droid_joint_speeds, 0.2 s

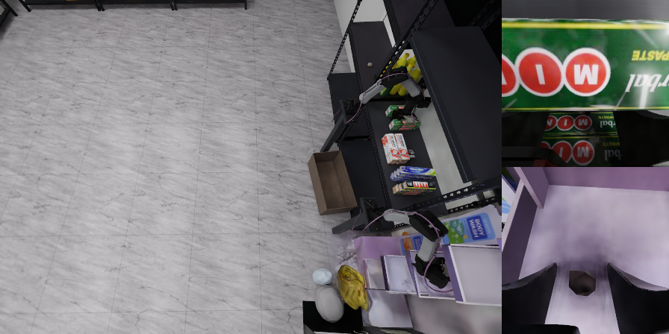R joints -67 110 54 9 -59 -42, 283 -715 40, 93 2 -37, 2 -100 -1, 66. L joints -12 109 74 -51 18 77, 338 310 24, 0 -31 -95, -100 -1 0, 79. Camera -775 -710 1487, 0 40 -92, 100 -1 0

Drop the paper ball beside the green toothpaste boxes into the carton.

[0.00, 0.00, 0.00, 0.00, 0.00, 0.00, 0.25, 0.00, 0.00, 0.01, 0.00, 0.00, -0.01, 0.10]
